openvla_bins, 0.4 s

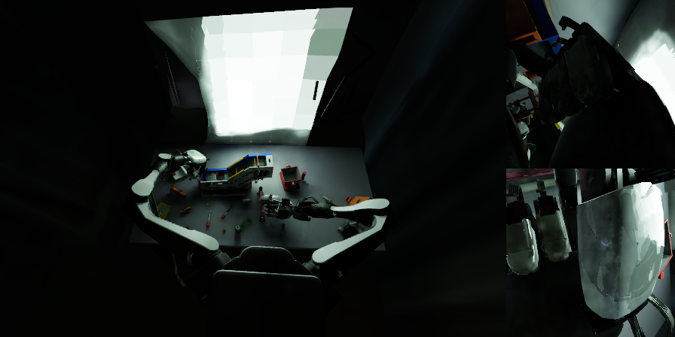R 45 147 1234, -80 -55 24, 6 -48 -88, 16, tips 31 92 72, 33 50 76, 27 73 8, 43 70 -3, 56 69 -17. L -265 41 1293, 33 80 49, 50 -59 63, 0, tips 28 -81 75, 28 -54 76, 22 -72 16, 38 -71 6, 54 -70 -5. Camera 1221, 2 -54 -84

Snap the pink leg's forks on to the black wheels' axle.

128 132 135 128 128 128 0 128 128 128 128 128 128 128 128 128 128 128 128 128 128 128 128 128 128 128 128 128 0 128 128 128 128 128 128 128 128 128 128 128 128 128 128 128
